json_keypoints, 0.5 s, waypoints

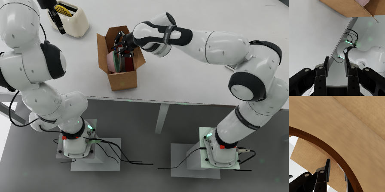R 343 198 208, -2 75 -66, -71 -48 -52, 28. L 367 443 307, -43 -28 -86, -70 -49 51, 34. Camera -313 19 1129, 41 2 -91, 6 -100 1
{"right": {"points": [345.5, 108.1, 287.5, 360.0, 209.9, 221.0, 325.8, 186.9, 195.9]}, "left": {"points": [418.7, 476.8, 410.2, 348.2, 430.1, 321.0, 385.8, 456.5, 293.5]}}

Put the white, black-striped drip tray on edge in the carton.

{"right": {"points": [353.0, 27.2, 376.9, 364.0, 127.7, 308.0, 330.3, 103.8, 284.2]}, "left": {"points": [418.7, 477.0, 410.2, 348.0, 430.2, 321.1, 385.8, 456.7, 293.4]}}
